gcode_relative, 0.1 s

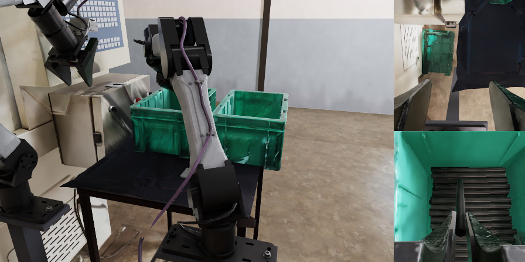R 549 52 175, 87 -3 -49, -3 -100 2, 10. L 241 207 259, 61 -1 -79, -1 -100 0, 61. Camera -418 -317 424, 89 27 -37, 29 -96 -1

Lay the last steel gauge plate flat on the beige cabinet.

T1 G91 G1 X-7.0 Y-0.2 Z-6.0 A-0.1 B0.8 C0.0 S0.0
T2 G91 G1 X0.0 Y0.0 Z0.0 A0.0 B0.0 C0.0 S60.6
